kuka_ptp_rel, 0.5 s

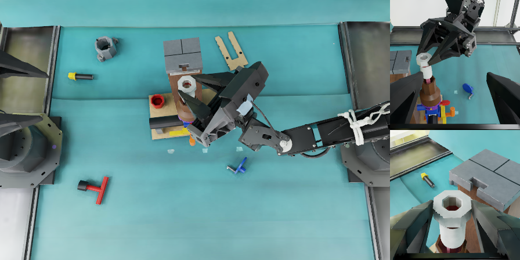R joints 9 0 25 -94 47 112, 70 18 267, 60 76 -24, 78 -62 -2, 33. L joints -1 -65 43 1 29 -2, -1 229 404, -1 -99 -14, -100 1 1, 59. Camera -158 -3 784, 26 2 -96, 0 -100 -2

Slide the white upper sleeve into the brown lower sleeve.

R: PTP_REL {A1 0.23, A2 0.32, A3 0.11, A4 -0.37, A5 0.23, A6 0.51}
R: GRIP(0.0)
L: GRIP(60.1)
